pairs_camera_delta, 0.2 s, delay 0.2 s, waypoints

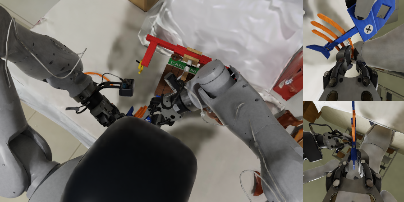R -15 54 1008, -75 40 53, 62 71 34, 16. L -89 85 1048, 62 69 36, -3 48 -88, 5. Camera 1221, 0 -23 -97

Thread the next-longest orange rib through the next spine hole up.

R: position x=-1 y=+0 z=+0 rotation rx=+0.5 ry=-0.1 rz=+0.0 grip=-16 | L: position x=+10 y=-8 z=-2 rotation rx=-4.8 ry=-6.0 rz=-2.6 grip=-5
